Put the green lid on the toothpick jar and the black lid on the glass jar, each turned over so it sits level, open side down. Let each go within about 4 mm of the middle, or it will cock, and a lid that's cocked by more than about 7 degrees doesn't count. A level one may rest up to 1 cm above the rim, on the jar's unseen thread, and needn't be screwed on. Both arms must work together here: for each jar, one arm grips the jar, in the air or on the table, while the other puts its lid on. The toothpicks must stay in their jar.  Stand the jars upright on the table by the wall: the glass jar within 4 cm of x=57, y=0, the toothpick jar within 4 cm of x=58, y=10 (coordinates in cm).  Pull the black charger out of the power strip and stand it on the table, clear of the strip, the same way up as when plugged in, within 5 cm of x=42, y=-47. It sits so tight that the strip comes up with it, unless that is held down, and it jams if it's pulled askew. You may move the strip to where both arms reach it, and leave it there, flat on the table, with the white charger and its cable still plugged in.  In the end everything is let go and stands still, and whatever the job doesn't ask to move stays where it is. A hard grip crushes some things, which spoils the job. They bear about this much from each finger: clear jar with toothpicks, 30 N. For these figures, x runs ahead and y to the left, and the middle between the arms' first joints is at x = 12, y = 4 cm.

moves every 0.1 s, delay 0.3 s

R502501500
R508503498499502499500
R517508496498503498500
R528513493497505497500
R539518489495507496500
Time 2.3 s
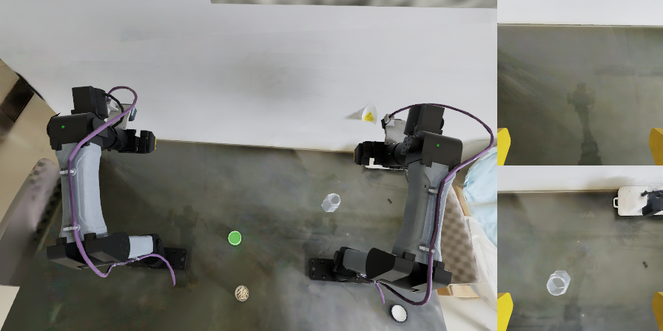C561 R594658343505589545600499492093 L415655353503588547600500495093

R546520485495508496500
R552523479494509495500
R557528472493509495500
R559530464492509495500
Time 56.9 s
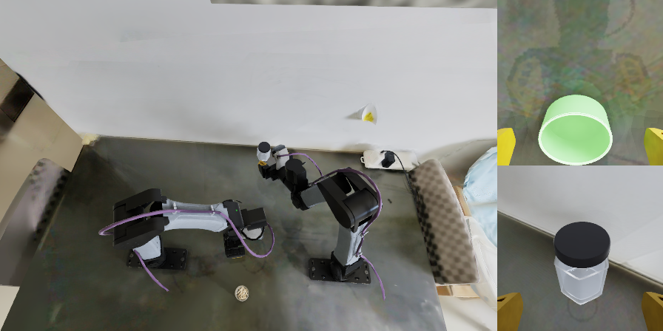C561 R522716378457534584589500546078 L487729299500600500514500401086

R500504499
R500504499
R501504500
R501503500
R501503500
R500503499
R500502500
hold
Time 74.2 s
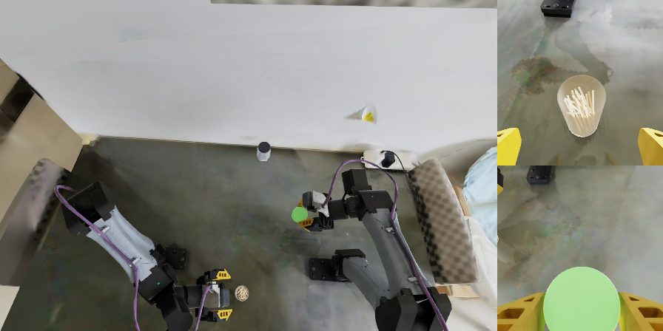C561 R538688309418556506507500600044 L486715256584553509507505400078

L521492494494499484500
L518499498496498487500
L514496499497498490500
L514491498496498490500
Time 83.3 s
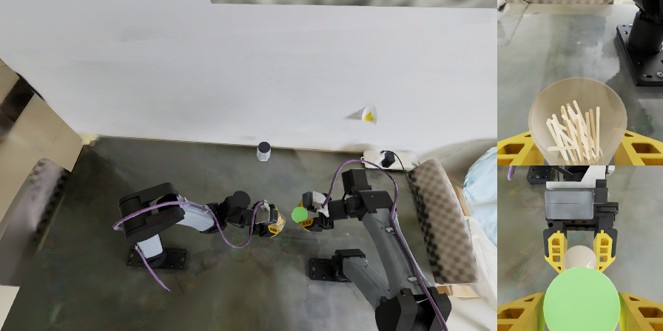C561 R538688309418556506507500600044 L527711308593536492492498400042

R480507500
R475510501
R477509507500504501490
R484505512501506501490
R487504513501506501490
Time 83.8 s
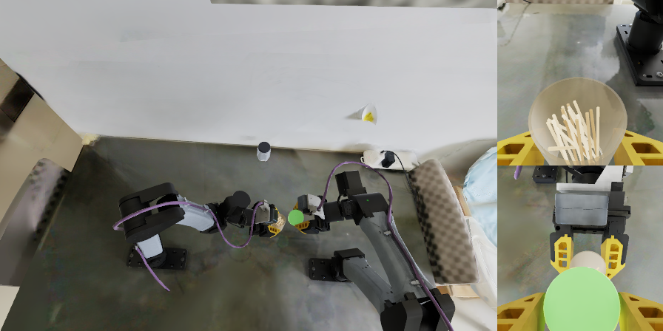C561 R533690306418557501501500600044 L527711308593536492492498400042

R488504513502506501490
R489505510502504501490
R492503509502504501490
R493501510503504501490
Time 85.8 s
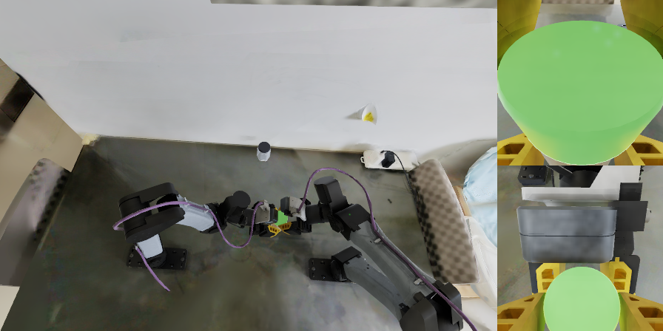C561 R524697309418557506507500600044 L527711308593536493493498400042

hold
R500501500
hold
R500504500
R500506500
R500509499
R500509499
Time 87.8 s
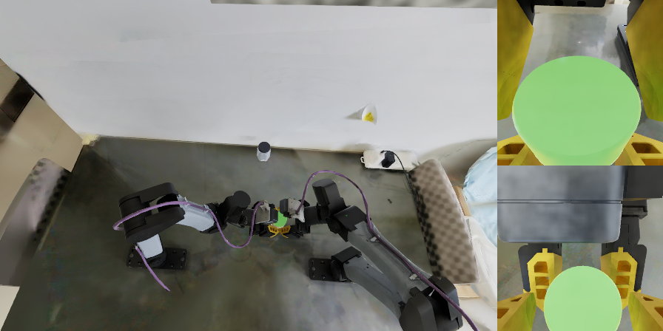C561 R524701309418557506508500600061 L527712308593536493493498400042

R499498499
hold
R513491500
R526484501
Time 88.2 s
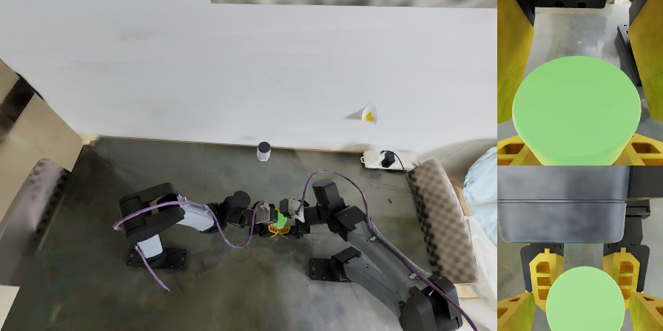C561 R524701309418557505507501600061 L527712308593536493493498400042

R529482499
R531481498500502500500
R535486496498504500500
R530491495497504499500
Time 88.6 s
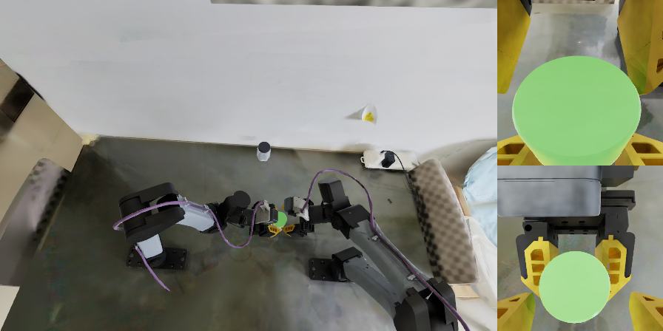C561 R530699312418556510511499599061 L527712308593536493493498400042

R529494498497506500500 L493500514501494500500
R530497501497508501500 L487501528501489500500
R528499504496510501500 L485502531500488500500
R529498506497511501500 L481504534500486501500
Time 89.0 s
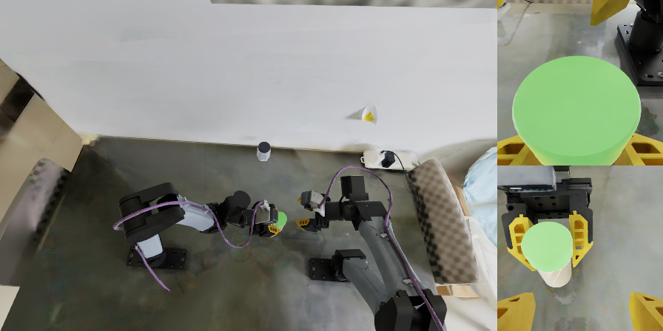C561 R540696314419556518518494598061 L527711308593536493493499400042

R530497508497512502500 L478506533499486501500
R528496508497512502500 L479508528498487501500
R528496509498512502494 L477508530498486501500
R529497510498512502494 L477508531498486501500
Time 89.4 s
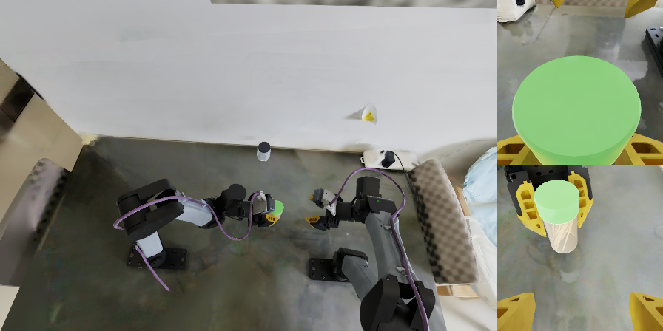C561 R552698319423556531534496594061 L524711321594534506507500400042

R526496509497512503500 L479509527498487502500
R527496511497513503500 L477511530498486502500
R529496513498514503500 L477513531497485502500
R528496513498513503500 L479513528497487502500
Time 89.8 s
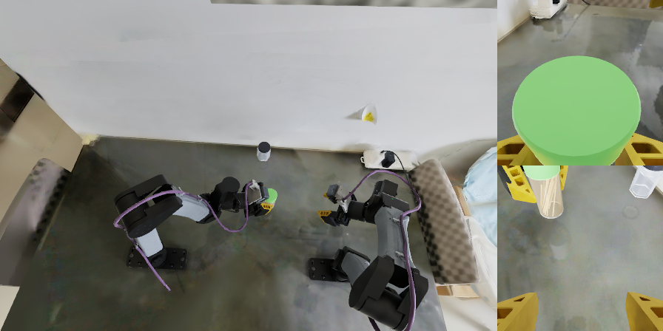C561 R563700324429556542549496587056 L519710332592533520521501402042

R531496517499514502500 L478513530497486502500
R534497520500516502500 L478510532497485502500
R532496519500515501500 L481508530498486501500
R534497520500516502500 L481506533499485500500
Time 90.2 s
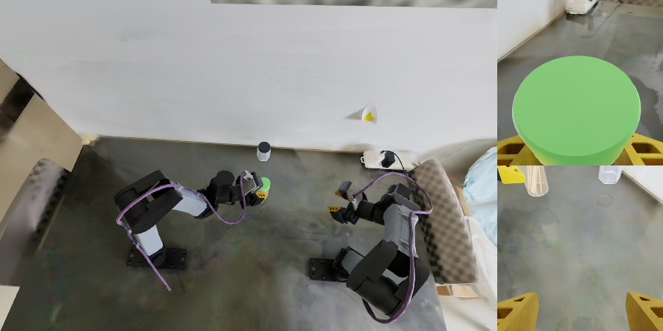C561 R572701327435556551561498579056 L514712343588534532534500406042

R537497522500518502500 L482505536499485500500
R535497521500517502500 L485502534499486500500
R537497522500517502500 L484501537500485499500
R540498524499519502500 L482503537499485500500
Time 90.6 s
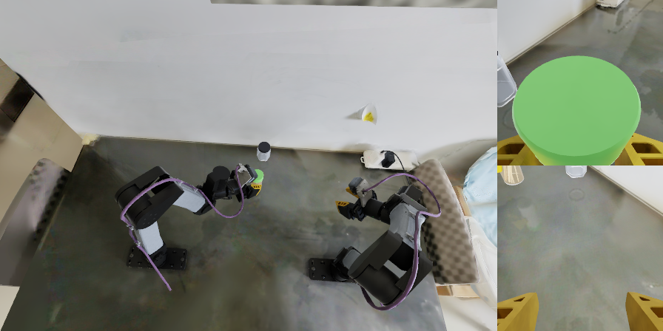C561 R583703332444555561573497569056 L508715353582536544547500412042

R537498521499517502500 L483506532499486500500
R540498523500518502500 L481505535499485500500
R544499524499520501500 L481505536499484500500
R541499522499519501500 L483504533499486500500
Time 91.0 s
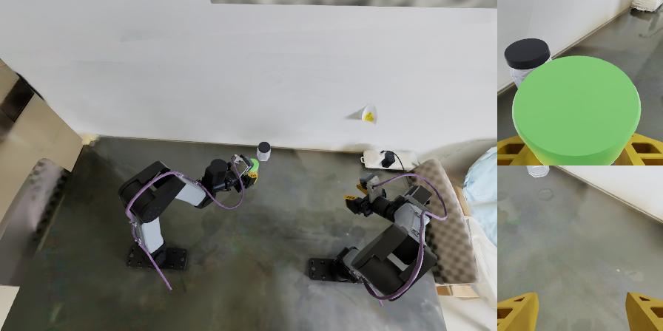C561 R592704337453554570583499556056 L504714365575535556559500420042

R545499523499520500500 L480505535498485500500
R549500523498522499500 L479506536498484500500
R546501521498520499500 L481508532497485500500
R549501522498521499500 L481512530497486501500
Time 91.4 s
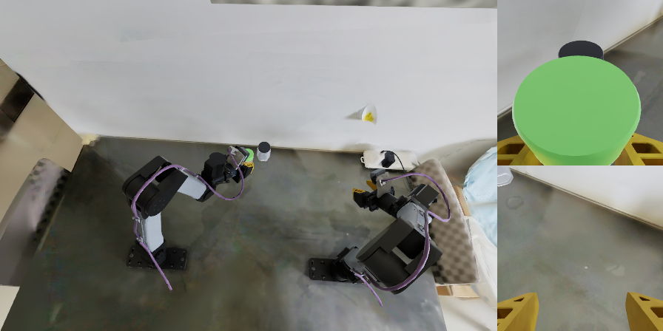C561 R602704342463552577590500543056 L499714376567534566570501428042

R552500524499523498500 L481514528496486502500
R549499522499521498500 L483514524496488502500
R551498522499522497500 L486516517496490502500
R552497523500522497500 L490519509495493502500
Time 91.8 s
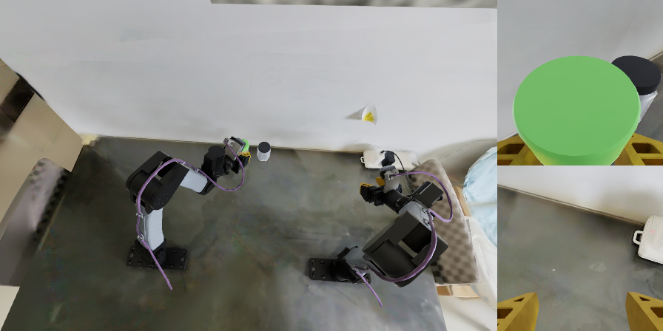C561 R612707347475553581596503528056 L495714387558533574579500438042

R551497522500522497500 L492522505495495502500
R540496516500517497500 L493517504496496501500
R536495514500515497500 L494514503497497501500
R534494513500514497500 L496510502498497500500
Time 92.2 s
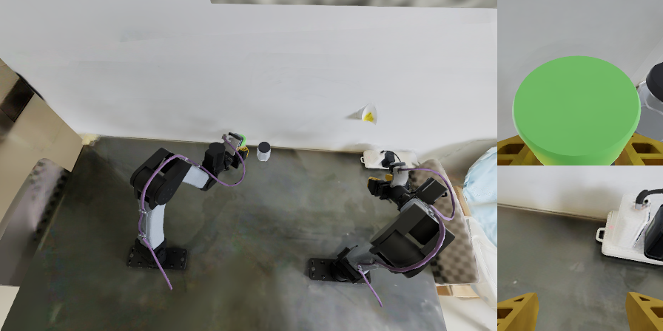C561 R623709352488554584599503512056 L493717391553534578583501444042

R533496513500514497500 L497509502
R530496512500513497500 L498508502
R527495511500512497500 L498506502
R526494511500511497500 L498504502
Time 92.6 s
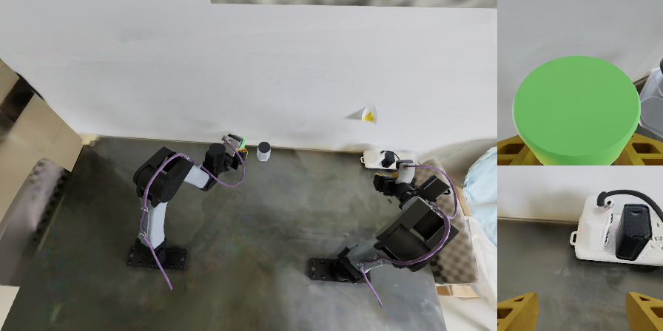C561 R629709355496554584600503503056 L492720391552536578583500445042

R526494510500510497500 L499504502
R525495510500510497500 L498504502
R524496509500509497500 L498505502
R521495508500508497500 L498504502
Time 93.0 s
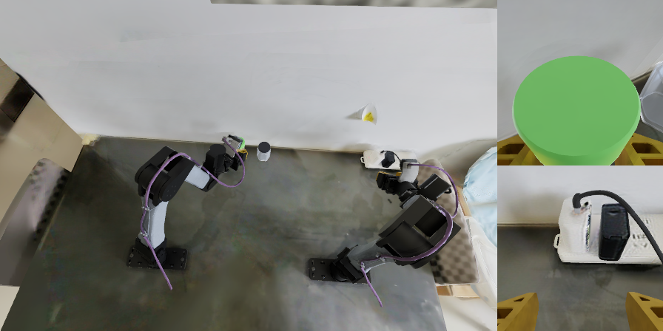C561 R633710356501554584600503496056 L492721391551536578583500445042

R519494507500507497500 L498503502
R517493506500506497500 L498503501
R516494506500506496500 L498503501
R515494506500506497500 L498503501
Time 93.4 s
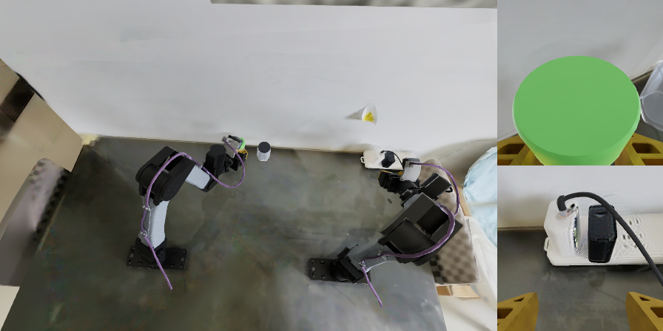C561 R635710357504554584600504493056 L492722391551536578583500445042

R515495505500506497500 L499503501
R512495505500504497500 L499503500
R507497503500503498500 L499503499
R503499502 L499503499
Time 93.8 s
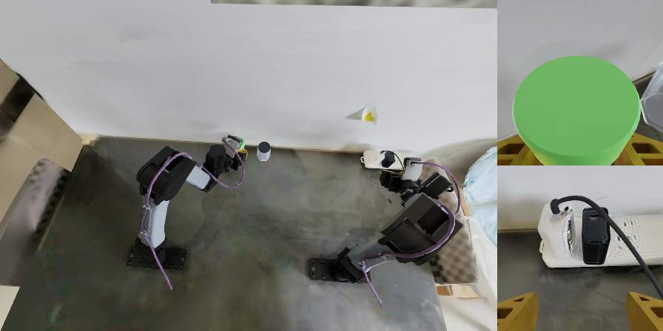C561 R637709358507554584599502490056 L492722392551535579584500446042

L500503499
L500503499
L500502499
L500502499
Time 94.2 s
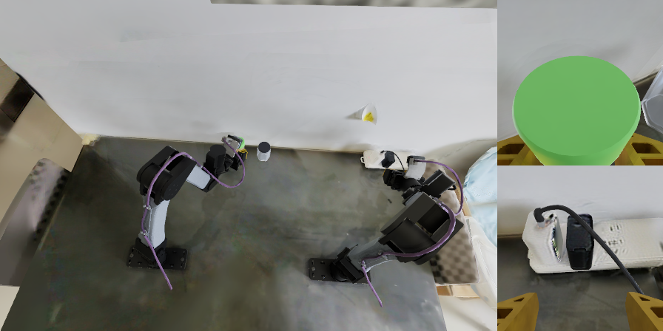C561 R639708358511554583599501487056 L492722392550535579584500446042

L500502499
L500502499
L500502499
L500502499
L500502499
L500502499
L500502499
L500502499
L500502499
L500502499
L500502499
L500502499
R500508507500499500482 L500502499499500501529
R501517515500499500482 L499502499499500501529
R502522520500499500490 L495497492500500500517
R504520522 L491490484
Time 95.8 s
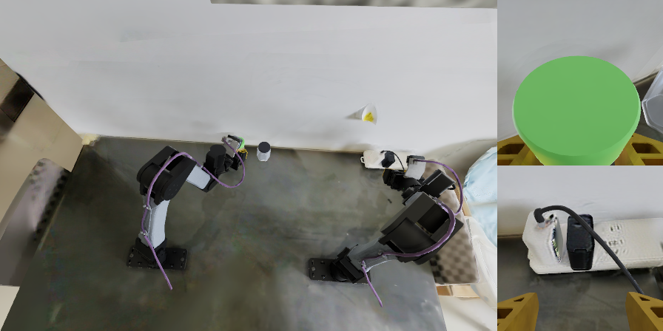C561 R639709359510554583599501488048 L491722392550536579584500446053

R508512521502502498500 L487486477
R509505519502503497500 L487476476503501498500
R509501513502503497500 L492466486506501497500
R508499510502503498500 L495465489507501496500
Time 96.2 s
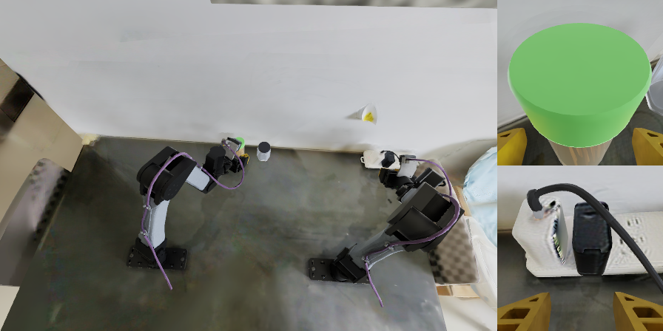C561 R638718365506556583600503491039 L488727388549542577585500447070

R507500509501503499500 L494471489506501497500
R506501508 L493476487505501497500
R505502507 L494475489505501497500
R505501505 L496475492505501497500
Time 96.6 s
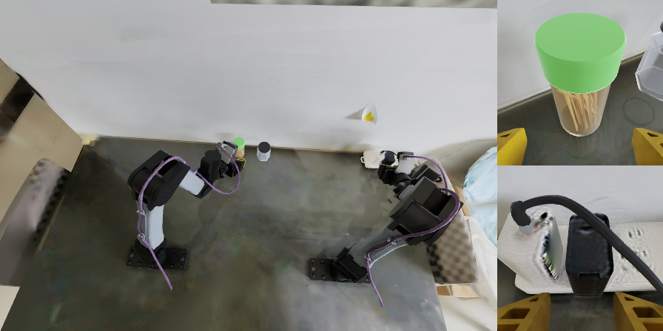C561 R639719369507554584600501490039 L486723383549541577585500447070

R505502505 L498476495506501497500
R505502507 L499479497505501497500
R505503508 L499482497504501498500
R505503508 L499482498505501498500
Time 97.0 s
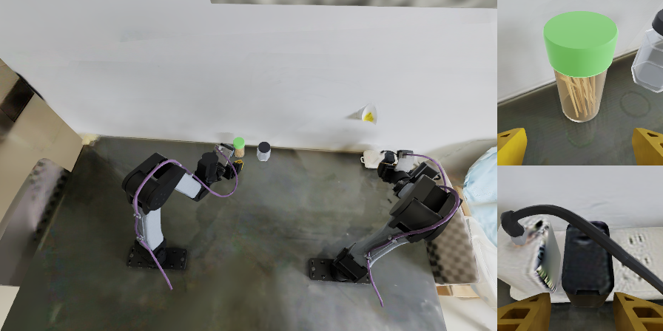C561 R640719371507554584600502490039 L484721381549540577585500447070

R505502505 L499482498505501498500
R503500504 L500484499504501498500
R502499503 L501488500503501498500
R501499503 L501493500
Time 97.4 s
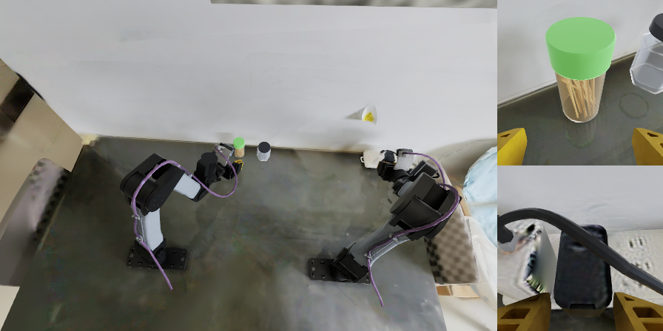C561 R640720373508555583599502489039 L484720380549539578585500447070

R502499503 L500497500
R502499503
R501498503 L500497501
R501498503 L501497501
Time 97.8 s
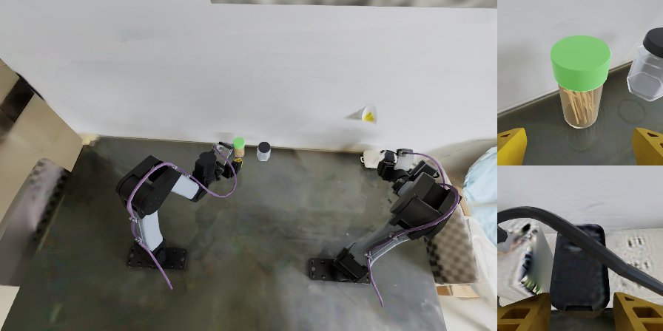C561 R641721373509555583599502489039 L484717380550538578585500447070

R500498502 L501498500
R500498502
R500498502
R500498502
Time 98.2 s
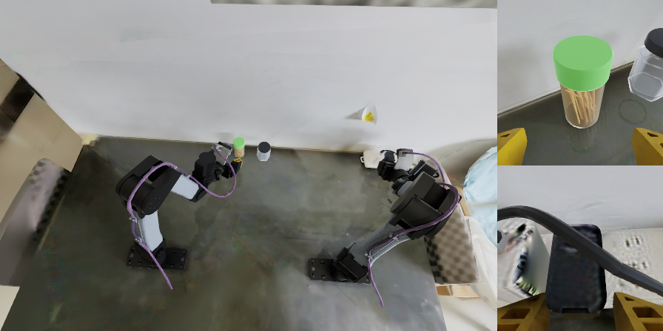C561 R641721373510555583599501488039 L484717381549537579585500447070

R500498502
R499498502
R499498501
R499498501
R499498501
R499498501
R499498501
R499498501
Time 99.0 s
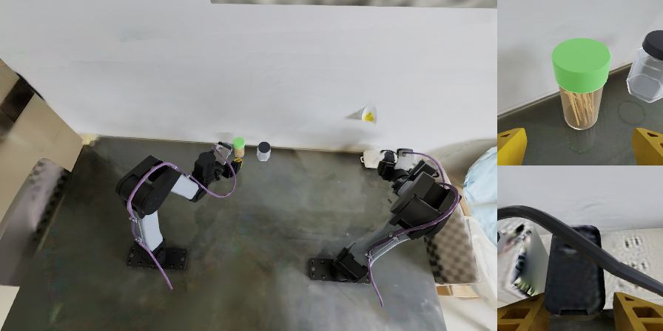C561 R641721373510555583599501488038 L484717380550536579584500446070

R498498501501500499473 L510499493500500500495
R496499501501500499473 L519498487500500500495
R498499500500500500485 L526497481500500500500
R498499499500500499485 L530496479501500499500
R489499492500498499485 L526496480
R480498484500495499490 L523497482500496499500
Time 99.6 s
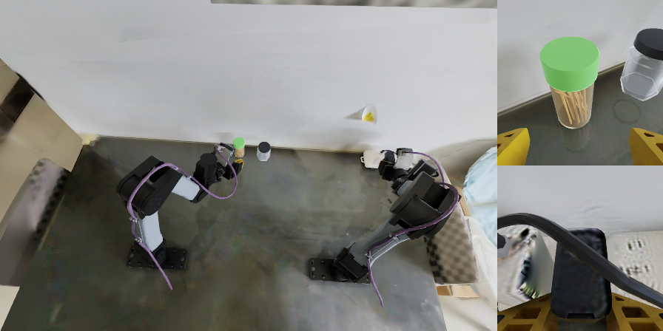C561 R641721373509554583599501488028 L489716377553536577582500443066

R471498477500493500490 L523496483500496499500
R464497470499491501490 L523496483500496499500
R462496467499490501490 L523495483499495498500
R463496467499489500490 L524494484499495498500
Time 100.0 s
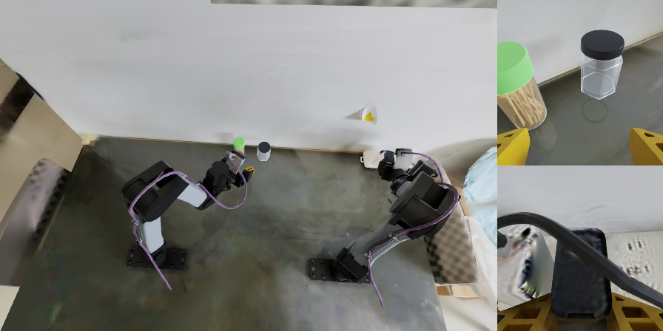C561 R638720373509554584599500490028 L498716369556536575580501440066

R462495468500487500490 L526494485499495498500
R461494469500485501490 L527493486499495499500
R460494469500484501490 L528493487499495499500
R457494469500483502490 L527497486499495500500
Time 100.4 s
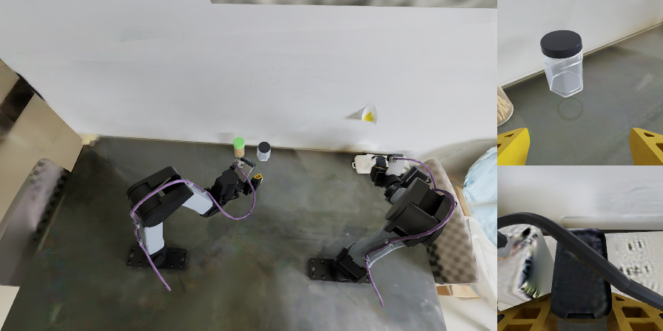C561 R628720366503554584600500497028 L506715361557535574579501439066

R454495470500482502490 L526500485499495501500
R451495471501480503490 L526502485498495502500
R446496471501478505490 L526506484498495502500
R444496472501477506490 L525509484497495503500
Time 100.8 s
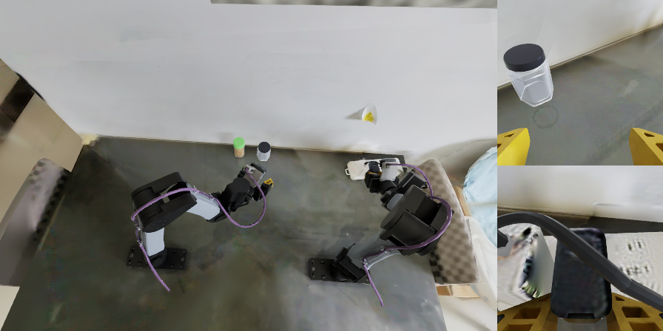C561 R621719360497555583600497506028 L516711354559531574578500437066

R445496473501477505490 L525514483497496504500
R444497474501476506490 L525517483496496505500
R442498474500475506490 L525518483497496505500
R444497474500476506490 L526517483497495505500
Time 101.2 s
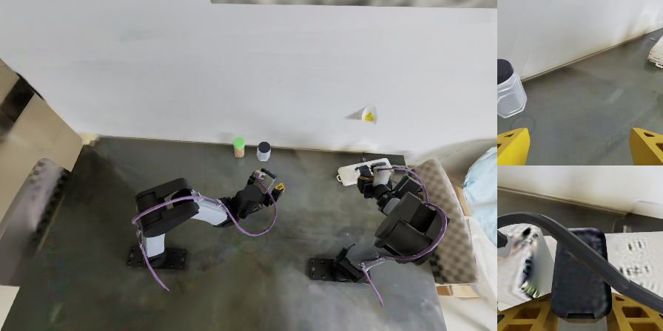C561 R610719356484556582598496521028 L525707347561529574577499436066

R443498474500475506490 L526517482497495506500
R444499474500476506490 L526517482497496506500
R445499476500476507490 L525517482497496506500
R446500476499476507490 L524519482498496506500
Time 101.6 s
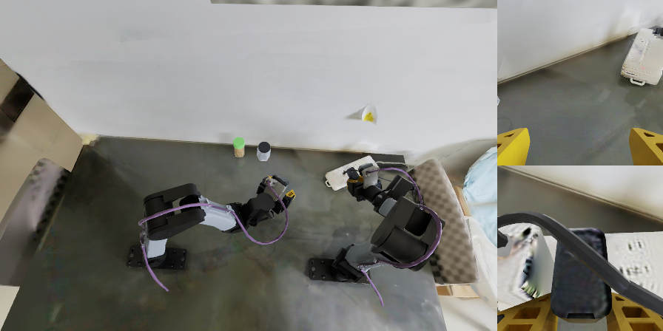C561 R597719354469556577591496540028 L535706341562528573576498435066

R449500477499477506490 L522519483498496506500
R455500478499479506490 L520519484498496507500
R463501479498482506490 L516519488498495507500
R474500481498487506490 L509519493498495506500
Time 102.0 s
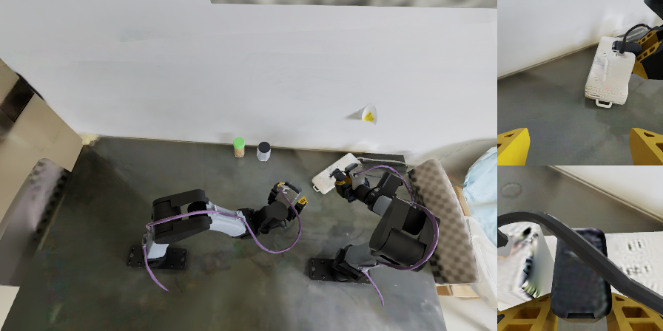C561 R584719353453556569581496558028 L544705334564528572575498434066

R478500483497489505490 L503522497498495506500
R480501484497489505490 L499523500498495507500
R480501485497490505490 L499522500498496506500
R482502485497490506490 L500520500499496506500
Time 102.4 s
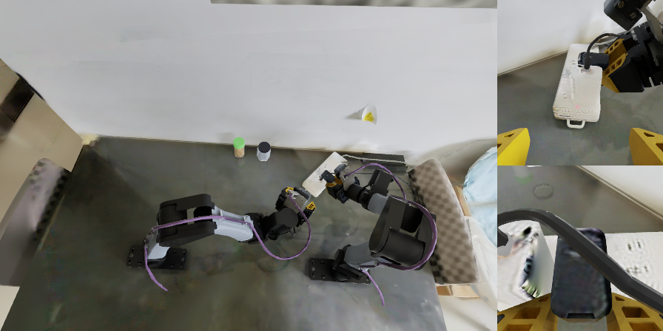C561 R577719352445555563574495568028 L548704330564528572575497434066

R482502484497491506490 L500519499499496506500
R483502484496491505490 L500517499499497505500
R482502484496491505490 L499511498499498503500
R485502484496492505490 L499503500
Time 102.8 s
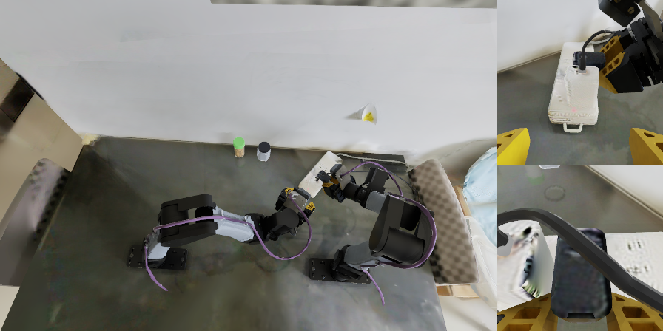C561 R573719353441555560569495572028 L548707331562530573577499436066

R489502484496494505490
R492502484496495505490
R493502484496496505490
R493502484496496505490
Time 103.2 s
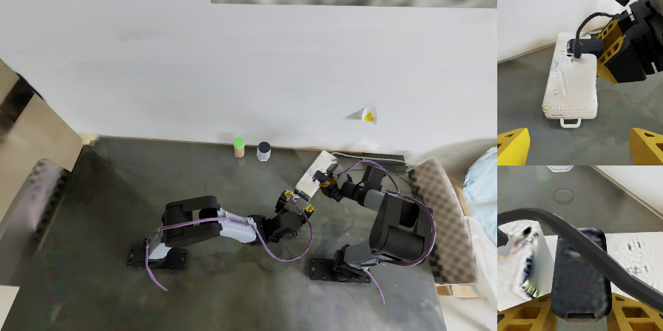C561 R570719353439554557566495575028 L547710330559533574578501437066

R493502484496496505490
R494502485496497505490
R495502487496498504490
R497501489496499504490
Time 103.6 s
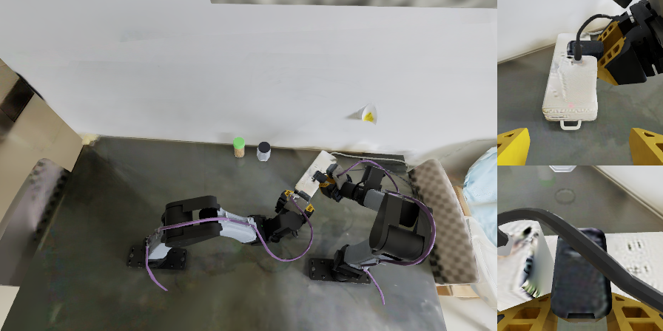C561 R570719352437554556564495576028 L547710330559533574578501437066

R497501492497500503490
R499500495498500502490
R500500497
R500500497
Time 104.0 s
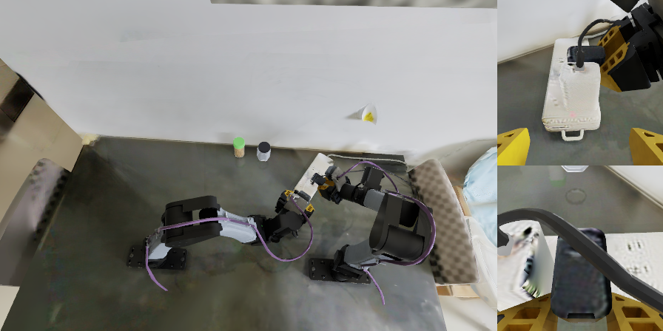C561 R568720350434554553562499578028 L547710330559533574578501437066

hold
hold
hold
hold
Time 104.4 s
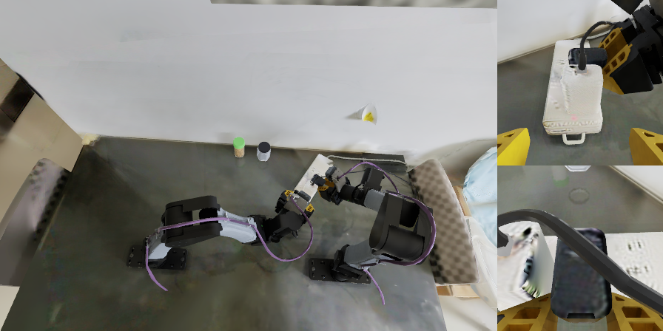C561 R568720349434554552562500579028 L547710330559533574578501437066

hold
L505503506
L510506512
L514509518
L515512521
L509509517
L510506516
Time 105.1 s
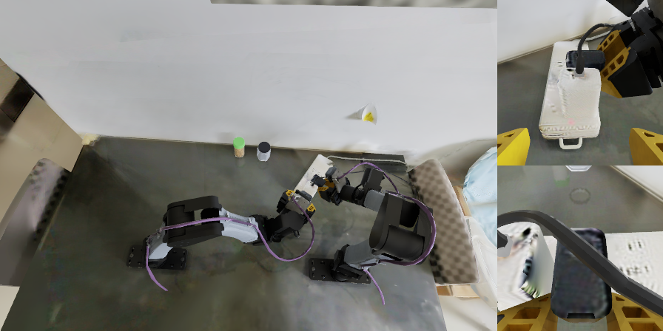C561 R568720349434554552562500579028 L550711331559532574578500437066

L511505513
L512505514
L507505511
L505505510
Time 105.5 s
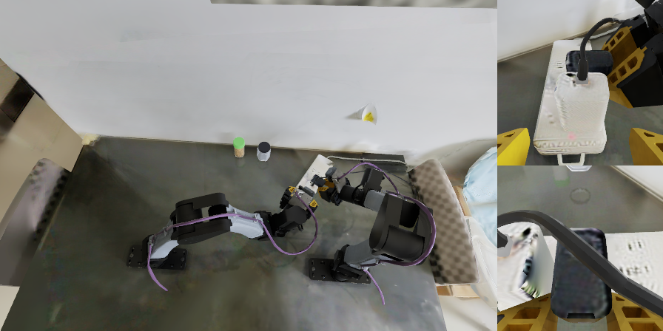C561 R568720349434554552562500579028 L553713336559533574578500438066

L506504509
L508504510
L507506511
L506506511
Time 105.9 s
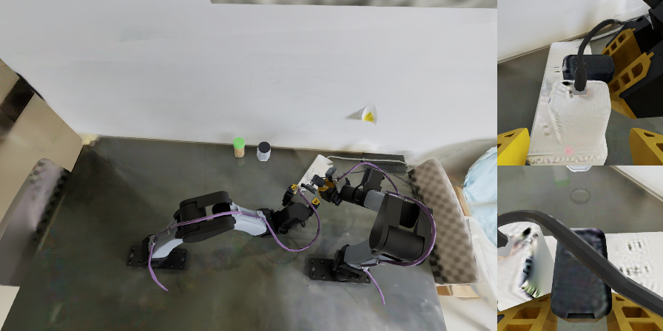C561 R568720349434554552562500578028 L555715338559533574578500438066

L505506510
L504504507
L503503505
L502502504
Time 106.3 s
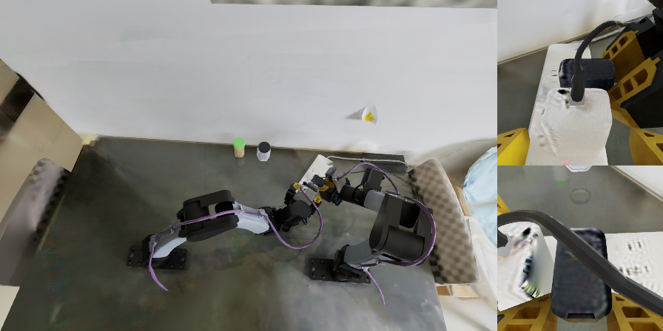C561 R568720349434554552562500578028 L557716341559533574578500438066

L502502504
L501502504
L501502504
L501502503
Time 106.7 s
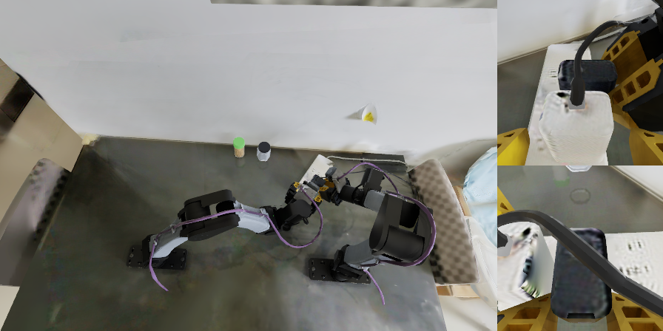C561 R568720349434554552562501578028 L557716341559533574578500437066

L501500501
L501498500
L501497500
L500498500
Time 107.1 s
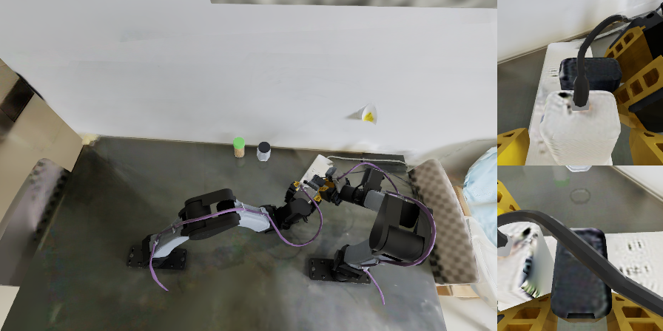C561 R568720349434554552562501578028 L557717342559533573577501437066

hold
hold
hold
hold
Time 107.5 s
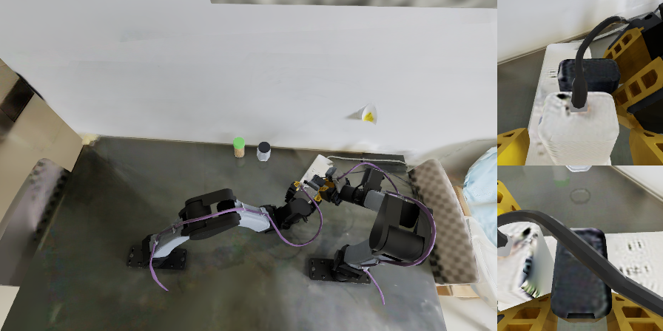C561 R568720349434554552562501578028 L558717342560533573577501436066

L500500499500499501463
L500500499500499501463
L500500500500499500481
L500500500500499500486
